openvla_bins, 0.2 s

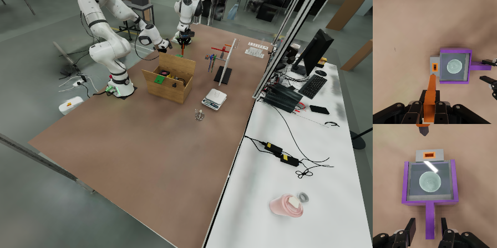R -172 -606 1441, 32 43 85, 34 78 -52, 45. L -32 -716 1374, -13 48 87, -93 24 -27, 15. Camera 868, 7 -59 -81

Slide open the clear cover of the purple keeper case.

131 132 134 128 128 128 130 128 128 128 128 128 128 0
